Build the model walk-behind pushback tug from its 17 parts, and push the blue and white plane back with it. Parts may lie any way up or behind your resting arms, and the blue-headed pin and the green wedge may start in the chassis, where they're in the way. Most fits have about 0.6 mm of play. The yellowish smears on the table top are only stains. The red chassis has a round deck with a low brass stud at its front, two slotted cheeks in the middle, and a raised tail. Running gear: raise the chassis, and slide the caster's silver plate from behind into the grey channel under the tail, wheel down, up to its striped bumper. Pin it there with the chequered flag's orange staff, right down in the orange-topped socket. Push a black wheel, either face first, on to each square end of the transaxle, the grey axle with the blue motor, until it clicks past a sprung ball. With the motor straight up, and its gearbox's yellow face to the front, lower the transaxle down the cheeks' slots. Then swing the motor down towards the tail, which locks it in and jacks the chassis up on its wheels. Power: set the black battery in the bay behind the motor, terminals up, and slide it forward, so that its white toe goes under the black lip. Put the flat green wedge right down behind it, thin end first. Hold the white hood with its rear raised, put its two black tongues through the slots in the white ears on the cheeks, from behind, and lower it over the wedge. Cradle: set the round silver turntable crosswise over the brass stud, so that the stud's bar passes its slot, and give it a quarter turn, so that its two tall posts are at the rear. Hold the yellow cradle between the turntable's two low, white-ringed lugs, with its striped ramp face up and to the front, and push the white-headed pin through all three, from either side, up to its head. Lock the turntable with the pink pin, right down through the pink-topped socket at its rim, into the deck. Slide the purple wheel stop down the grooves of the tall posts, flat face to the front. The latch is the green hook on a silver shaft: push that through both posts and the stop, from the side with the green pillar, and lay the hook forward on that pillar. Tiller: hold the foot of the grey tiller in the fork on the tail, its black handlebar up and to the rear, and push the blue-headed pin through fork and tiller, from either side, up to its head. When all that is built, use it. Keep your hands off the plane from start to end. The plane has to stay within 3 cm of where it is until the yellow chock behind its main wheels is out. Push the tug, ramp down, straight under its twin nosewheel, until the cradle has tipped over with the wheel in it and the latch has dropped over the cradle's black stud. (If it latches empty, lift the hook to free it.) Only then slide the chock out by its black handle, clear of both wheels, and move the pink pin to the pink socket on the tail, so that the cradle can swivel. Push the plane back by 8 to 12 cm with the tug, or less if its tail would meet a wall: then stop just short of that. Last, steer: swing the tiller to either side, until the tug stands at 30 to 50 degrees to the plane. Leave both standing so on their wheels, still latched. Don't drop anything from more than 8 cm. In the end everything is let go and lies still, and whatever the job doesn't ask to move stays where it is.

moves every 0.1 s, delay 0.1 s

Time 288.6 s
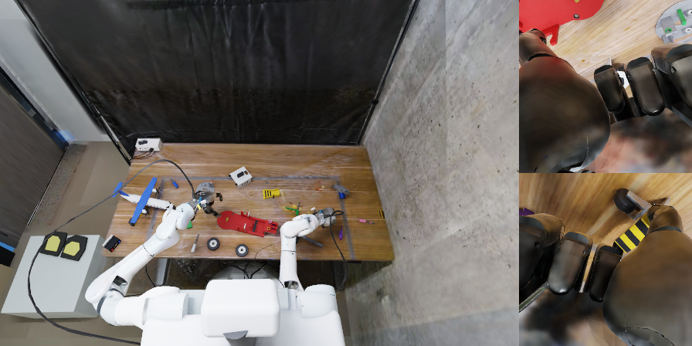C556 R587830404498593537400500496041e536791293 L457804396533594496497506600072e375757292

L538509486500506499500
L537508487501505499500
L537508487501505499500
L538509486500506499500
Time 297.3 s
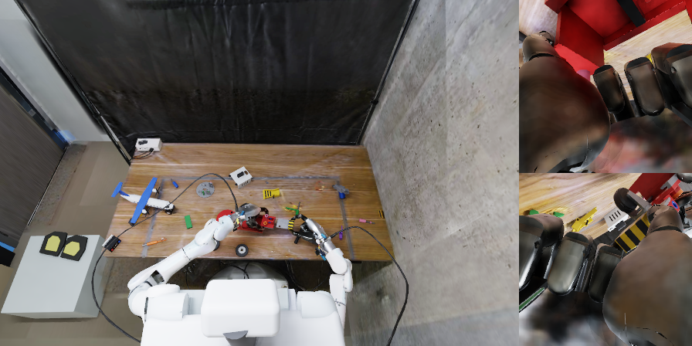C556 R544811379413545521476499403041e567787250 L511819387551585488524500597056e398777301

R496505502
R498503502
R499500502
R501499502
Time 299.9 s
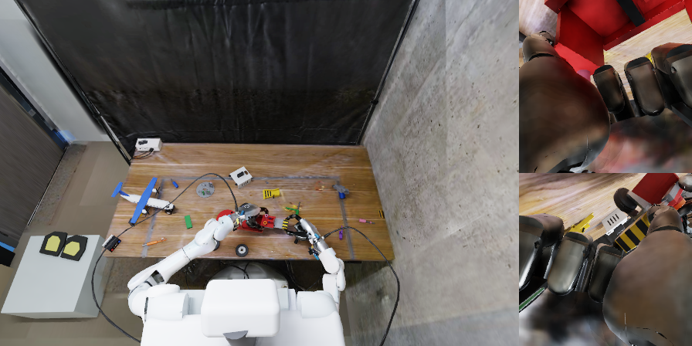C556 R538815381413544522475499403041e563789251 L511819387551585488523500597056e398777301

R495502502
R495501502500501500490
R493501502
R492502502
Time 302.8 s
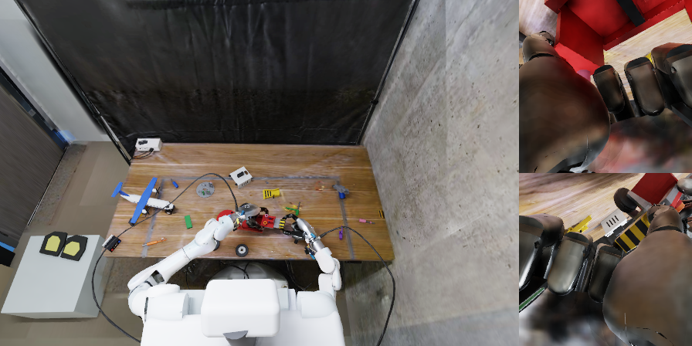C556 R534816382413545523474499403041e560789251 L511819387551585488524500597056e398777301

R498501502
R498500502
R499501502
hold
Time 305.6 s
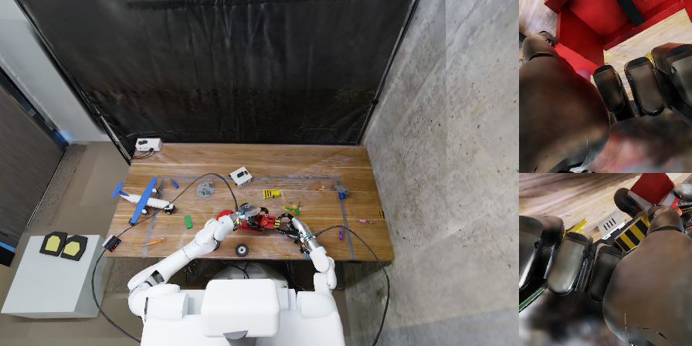C556 R529817383414545523474500403041e558790251 L511819387551585488523500597056e398777301

R494501501
R496501501
R496500501 L502498499
R497500500 L502498498
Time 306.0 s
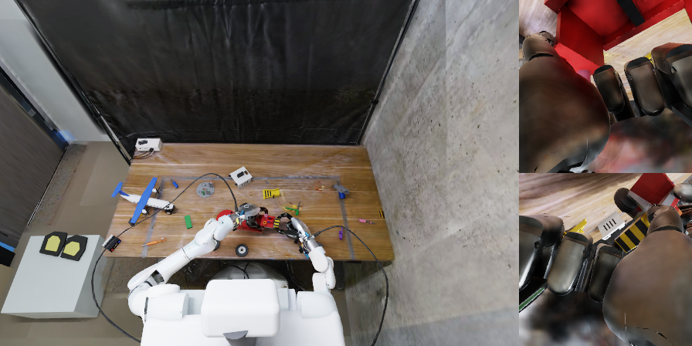C556 R528817383414545523474499403041e557790251 L510819387550586488523500597056e398777301

R497500500 L502499498
R497500500 L502499498
R497500500 L502498498
R497500500 L503498498
R497500500 L503498498
R498500499500499500530 L503498498
R498500499500499500530 L503498498
R497500500500499500524 L503498498
L499501501
L498502502
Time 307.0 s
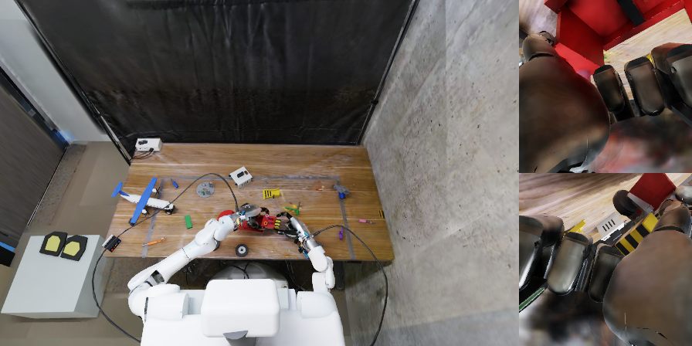C556 R527817384414545523474499403064e557790252 L511819386551585487524500597056e398777301

L498502502
L498501502
hold
hold
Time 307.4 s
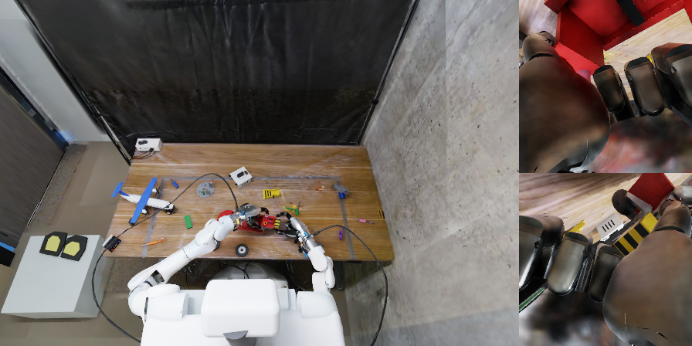C556 R527817384414545522475499403064e557790252 L511819386551585487524500597056e398778301

R502497499
R503494499
R505488499
R505485498
R508478498 L502506500501500503490
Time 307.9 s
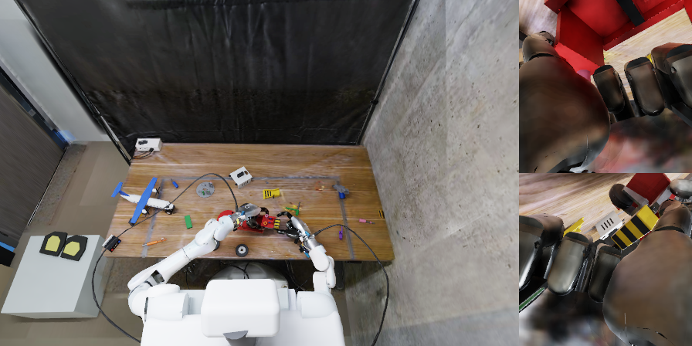C556 R528815383414545522475499403064e557790251 L511819387551585487524500597056e398778302

R509475497 L504512499501500505490
R508480498 L506511496500501504490
R504491498 L507512495501501504490
R502498499 L506513497502501505490
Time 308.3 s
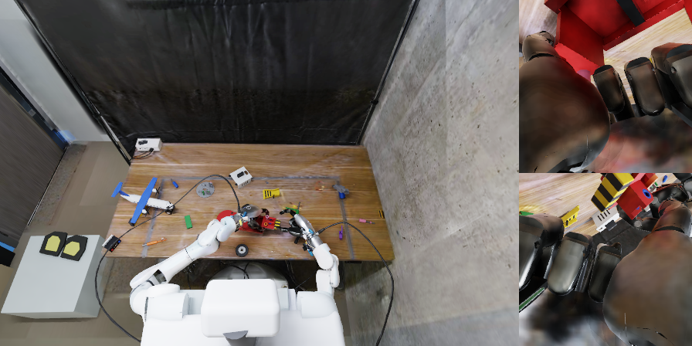C556 R531807383414545522475500403064e558789250 L511823387546588489523500597056e399778302

L506511496500501504490
L506509497500501503490
L505508498501500503490
L504509497500500503490
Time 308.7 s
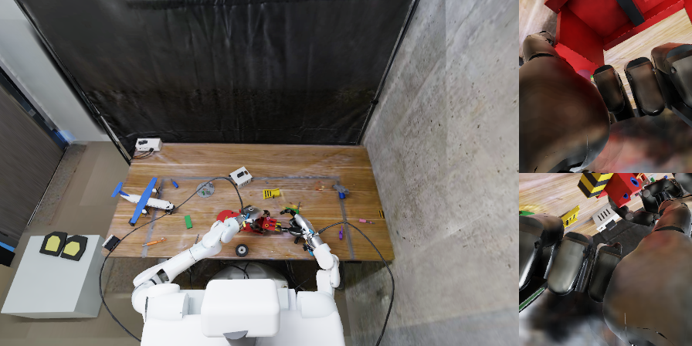C556 R531807383414545522475499403064e558789250 L513827387541591491524499597056e402779304

L504506496500501502490
L503506497500501502490
L503506497500500503490
L503505498
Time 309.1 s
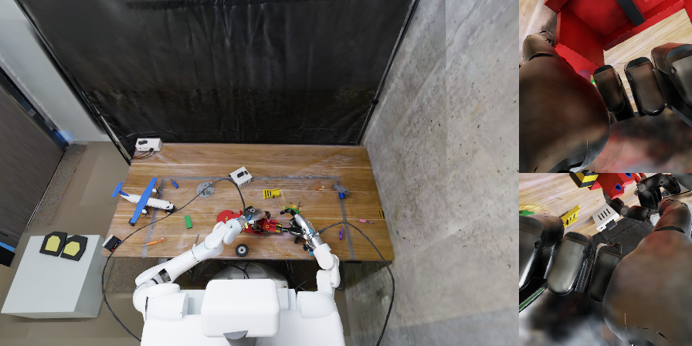C556 R531807382414545522475499403064e558789250 L513829386537592491524500597056e403779304

L504503498
L503503498500501501490
L502504498
L502502498
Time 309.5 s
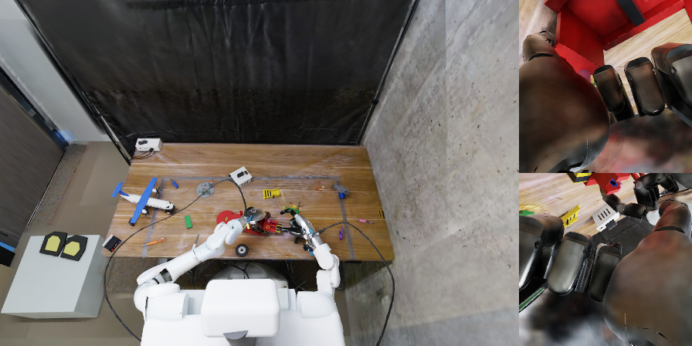C556 R531807382414545522475499403064e558789250 L514831386536593491523500597056e404780305

L502501498
L502501498
L502501498
L502501498
L502500498
L502500498
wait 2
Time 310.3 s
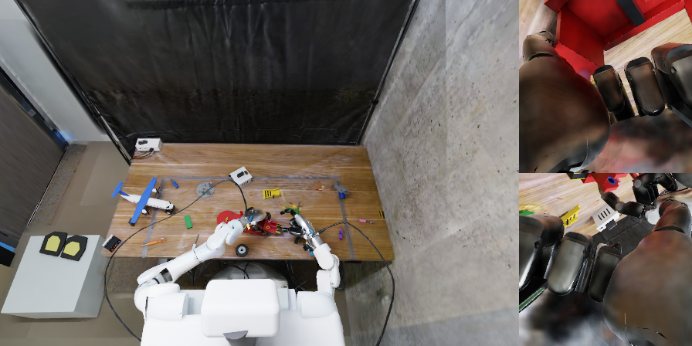C556 R531807382414545522475499403064e558789250 L514831386535593491524500597056e404780305

hold
hold
R500500500500500500477 L500500500501500501531
R500500500500500500477 L500500500501500501531
R500500500500500500490 L500499500500500500524
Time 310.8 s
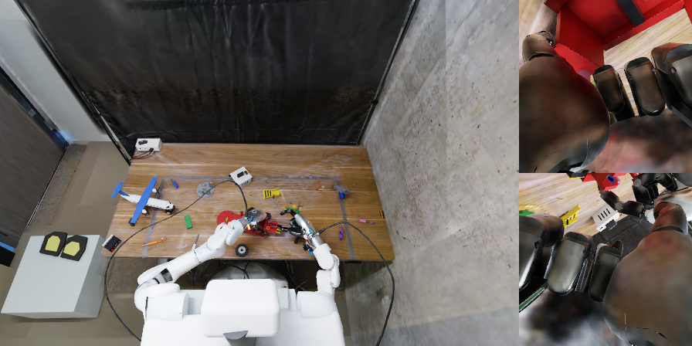C556 R531807382414545522475499403048e558789250 L514831386535593492524500597068e404780305

L498502500499500500505
L498502501
L497502501
L498501501
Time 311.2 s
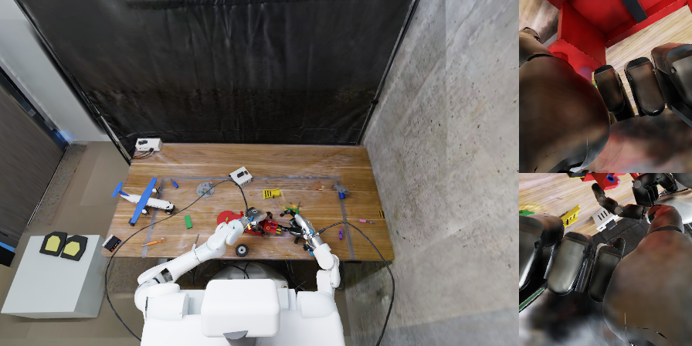C556 R531807382414545522475499403042e558789250 L515831386535593491525500597082e404780305

hold
hold
R511502509497503496500 L499498500
R523504518493506492500 L498496500
R523500519494506492500 L499494501
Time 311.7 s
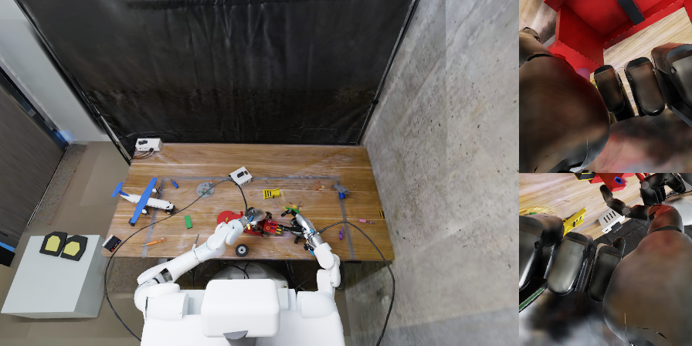C556 R534809384416549523472496404042e559789251 L514831386535593491524500597082e404780305

R523497520495506492500 L498491501
R526501522493507490500 L496488501
R523499520495506491500 L496489502
R521496521495505492500 L495484502
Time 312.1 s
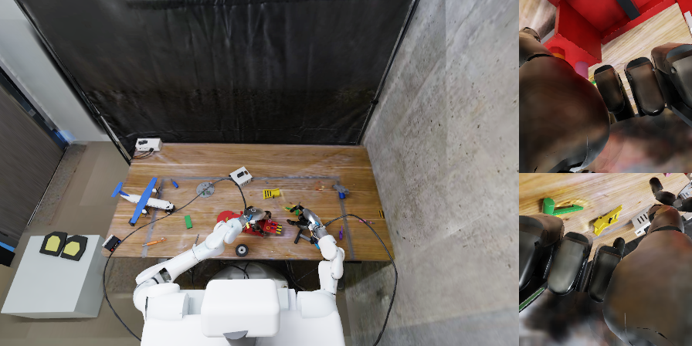C556 R544811392426562525462490408042e561790256 L513828386535593491525500597082e403779305

R524500522493506491500 L493478501
R521497521495505492500 L493477502
R519496521496505492500 L491473498501499500500
R522500522494506491500 L488469492
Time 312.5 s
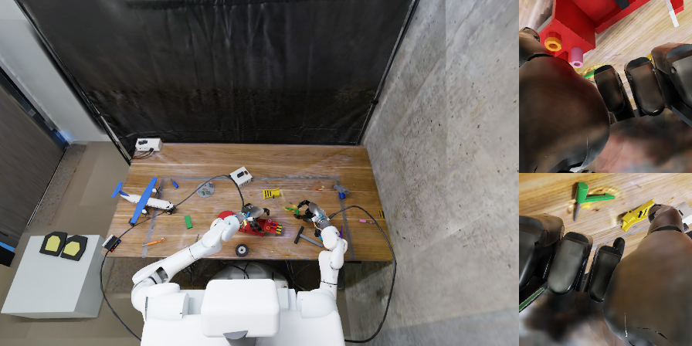C556 R554812399435573524453487413042e564792265 L510820386535593491524501597082e400777306

R521499522494505491500 L489468491501500501500
R521499522494505491500 L484474486
R523500523493506491500 L480477481501500502500
R521500522494505492500 L478482480
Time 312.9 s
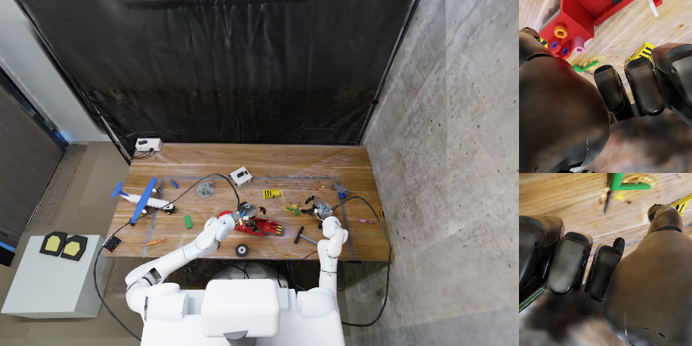C556 R563814406448582521443485419042e568791275 L504809382533594492524500597082e394774304

R521499523494505492500 L477492477501500502500
R524501523493506491500 L474501475
R522500523494505491500 L475506475500500502500
R521499524494505491500 L476513477500500503500
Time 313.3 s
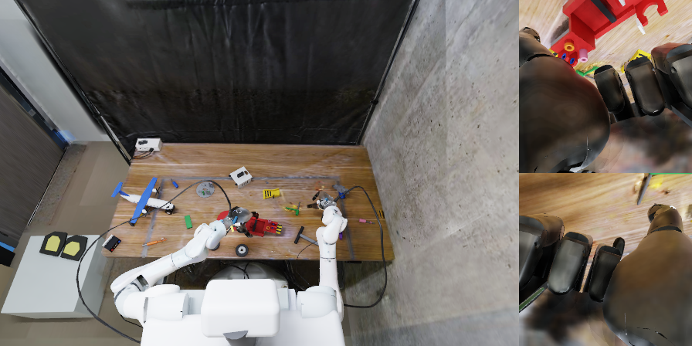C556 R573815414460590516435484426042e572789288 L495807373531595493524499597082e385769297

R523501523493506491500 L477519478
R522500523494506491500 L479523477500501502500
R523499523494505491500 L481527479
R524500523493506491500e510482537 L483530481499500502500
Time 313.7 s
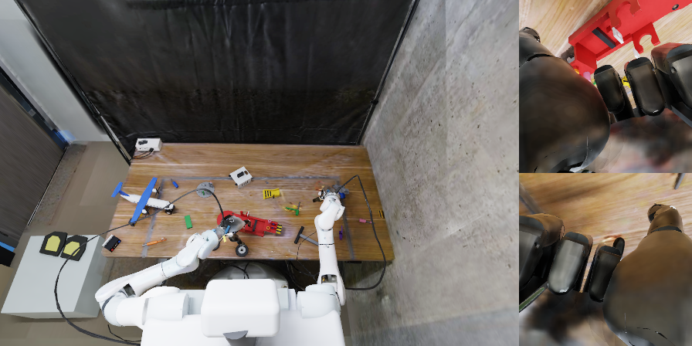C556 R582817421472596510427486433042e575785301 L487813366528596494524499597082e378763288

R524500523493506492500e509481537 L483532482
R524499524493505491500 L486534485499500502500
R525499524493506490500 L488538486
R523499523494506491500 L490537486
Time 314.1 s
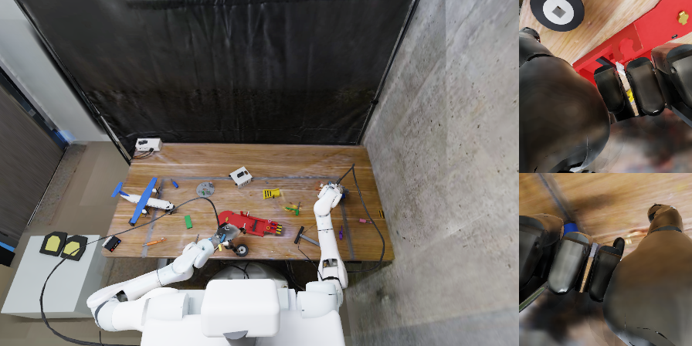C556 R592819429485599502420489441042e577778314 L481824361526596495524498597082e375760282

R524499524493506491500 L494524490
R524500524493506491500 L498510494
R521498523494506492500 L501501498
R510496515497503496500 L501501498
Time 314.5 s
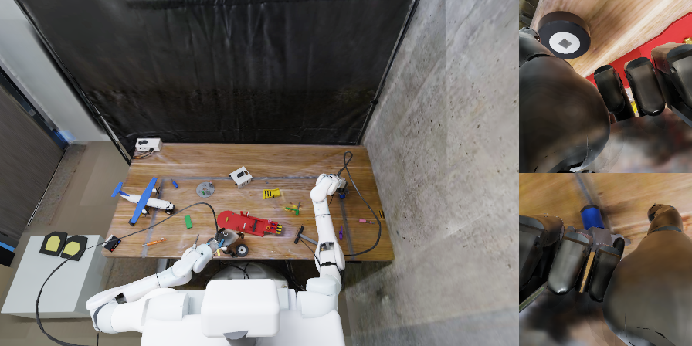C556 R602821436497600493414494450042e574770328 L479832358525597494524500597082e374760280

R508496513497502496500 L501501498
R511499511497503495500 L501501498
R509500511497503496500
R507498510498502497500
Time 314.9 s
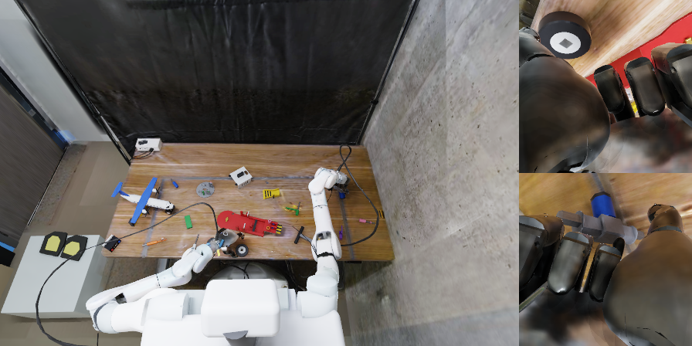C556 R607821441503599488411497454042e570764336 L479832358526596494524500597082e374760280

R506498509498502497500
R505498508498501498500
R504498507498501498500
R505497507498501498500
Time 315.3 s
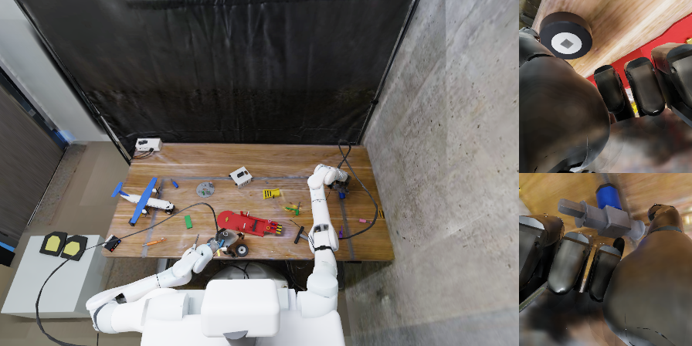C556 R610822443506599485410499456042e567758342 L479832358526596494524500597082e374760280

R504498507498501498500
R502497506
R499497504 Le502503496
R499498502 Le502503496
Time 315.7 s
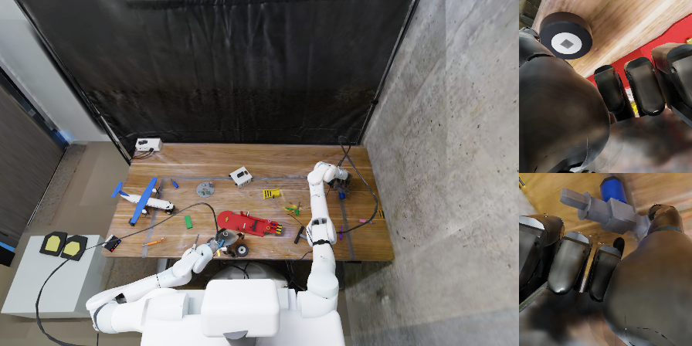C556 R611822445508598483409500457042e564752346 L479832358526596494524500597082e374760280

hold
hold
hold
R510503499
R519506497501501499500
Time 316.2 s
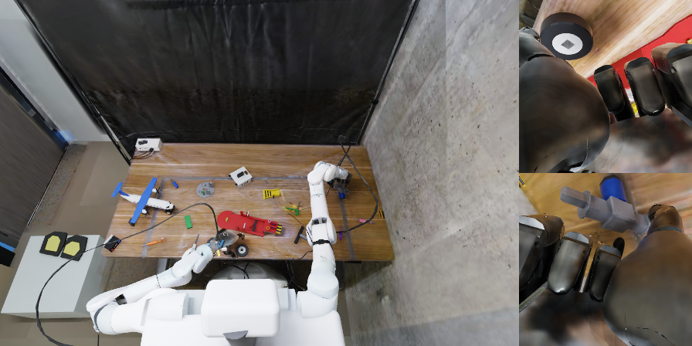C556 R611822445508598483410500457042e564752346 L479832358526596494524500597082e375760279

R524506495
R515504496
R509507497
R506508498
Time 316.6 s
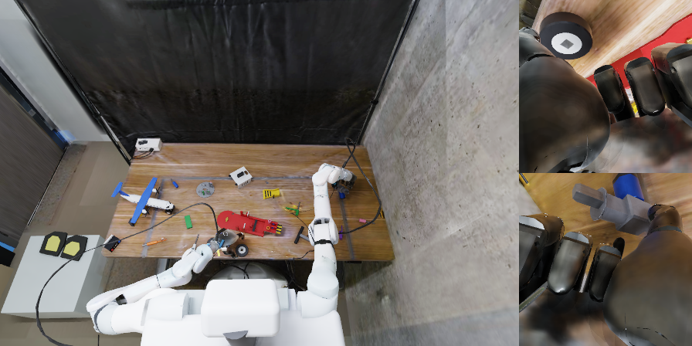C556 R618824444509598484409501458042e566751346 L479832358526596494524500597082e375761279

R504510497
R502508498
R501507498
R501506499
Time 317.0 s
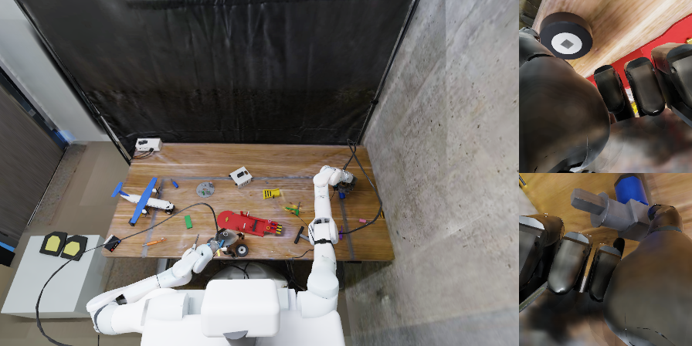C556 R619827444509598484409501458042e566751347 L479832358526596494524500597082e375761279

R501507499
R500508498
R500506499
R500503500
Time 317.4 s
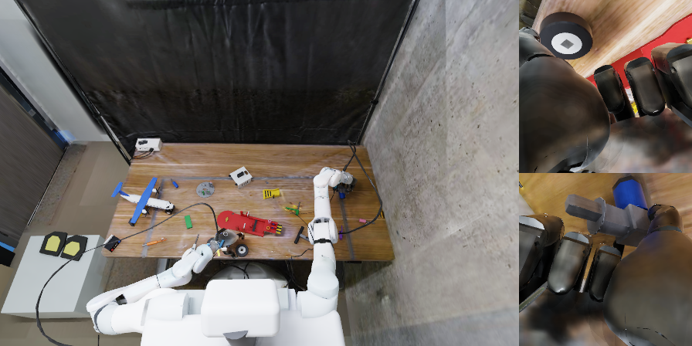C556 R620829443509598484409501458042e565750347 L479832358526596494524500597082e375761279

hold
hold
hold
hold
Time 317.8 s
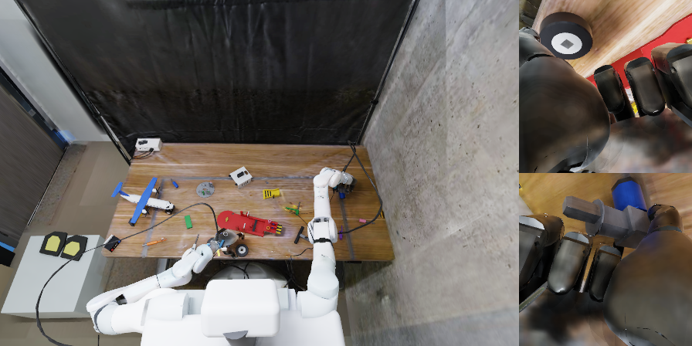C556 R620830443509598484409501458042e565750348 L479832358526596494524500597082e375761279

R500500500500500501460
R500500500500500501460
R500500500500500500475
R500500500500500500475
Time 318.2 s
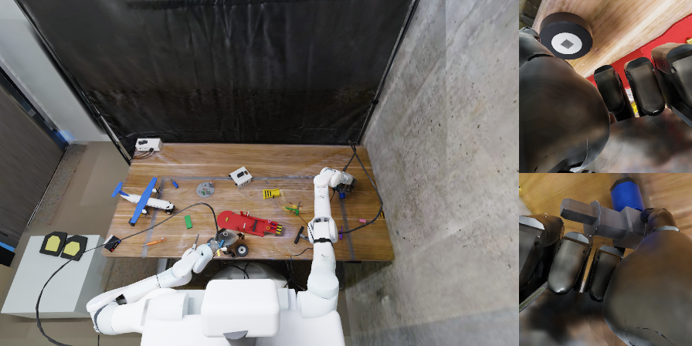C556 R620830443508598484409501458027e565750348 L479832358526596494524500597082e375761279

R500500500500500500475
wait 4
L503506500500500501494
L504512500500500501494
L505513498
L504511499
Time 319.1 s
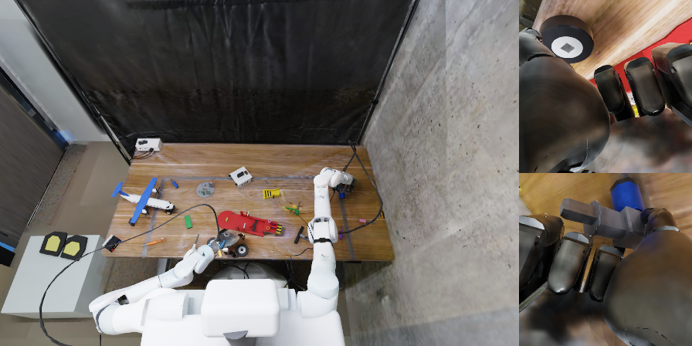C556 R620830443508598484409501458027e565750348 L480835358525597494524500597079e376763279

L504509499
L503508499
L503507499
L503507499
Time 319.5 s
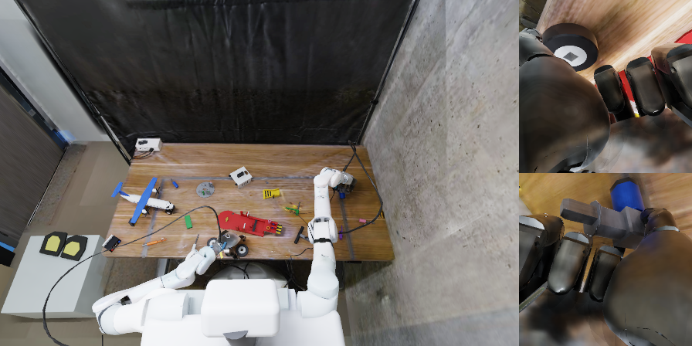C556 R620830443508598484409501458027e565750348 L481838358525597494524500597079e378765278

L503507499
L502505500
L501502500
hold
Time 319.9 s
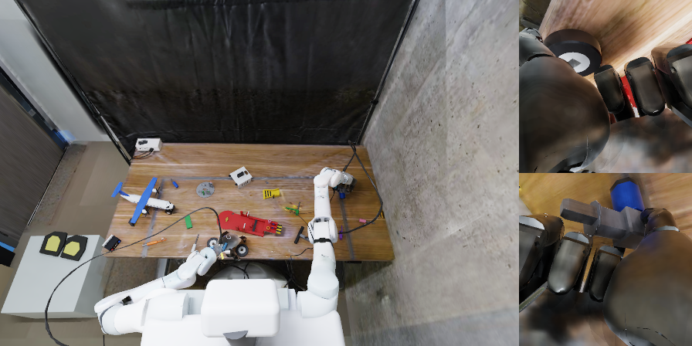C556 R620830443508598484409501458027e565750348 L482841357525597493524501597079e379766278

hold
hold
L501500500500500500460
L501500500500500500460
L500500500500500500460
